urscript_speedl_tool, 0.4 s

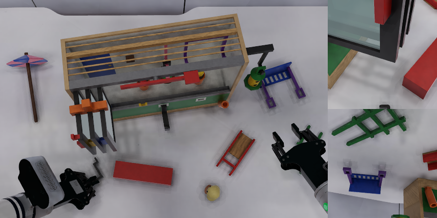R 244 726 169, -29 50 81, -91 11 -40, 34. L -167 852 90, 54 77 35, 55 0 -84, 5. Camera 868, 0 96 30, 100 0 0

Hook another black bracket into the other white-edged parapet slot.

speedl(in_tool([0.000, 0.000, 0.000, 0.00, 0.00, 0.00]), a=5) # right
rq_move(93) # right
speedl(in_tool([0.000, -0.003, -0.001, 0.00, -0.01, 0.01]), a=5) # left
rq_move(255) # left
